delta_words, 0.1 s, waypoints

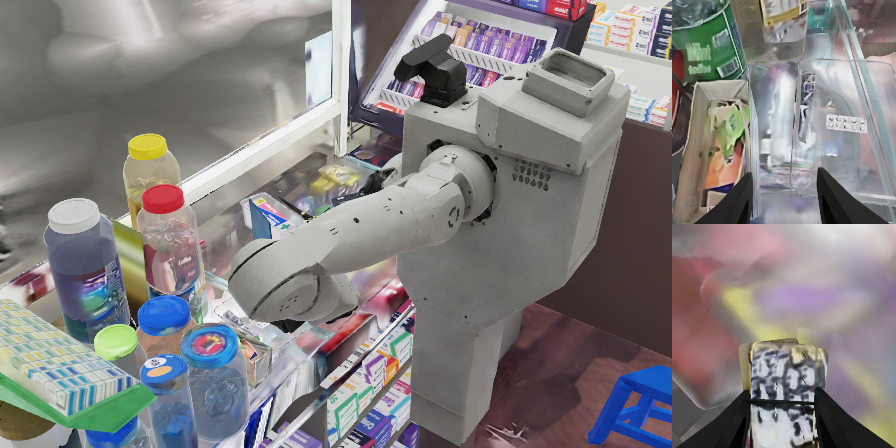R 28 1230 1669, -42 90 -10, -20 1 98, 40. L -137 1120 1286, -66 58 48, 59 2 80, 39. Camera 1275, 0 56 83, 100 0 0

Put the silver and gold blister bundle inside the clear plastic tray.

R left 10 up 10 near 5 tipleft 1 close 40 L near 1 tipaway 0 open 1
